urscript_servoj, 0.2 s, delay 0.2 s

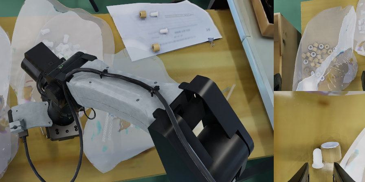R joints 44 113 76 -47 -11 -59, 253 39 27, -5 21 -98, 97 24 0, 29. L joints 13 77 99 -83 7 11, 279 291 314, 50 0 -87, -1 -100 0, 98. Camera 9 -5 707, 44 -20 -88, -9 -98 18
servoj([0.7715, 1.9700, 1.3337, -0.8247, -0.1909, -1.0340]) # right
rq_move(179) # right
servoj([0.2241, 1.3430, 1.7332, -1.4542, 0.1144, 0.1973]) # left
rq_move(1) # left

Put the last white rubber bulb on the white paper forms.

servoj([0.7759, 1.9777, 1.3223, -0.8169, -0.1809, -1.0478]) # right
rq_move(0) # left
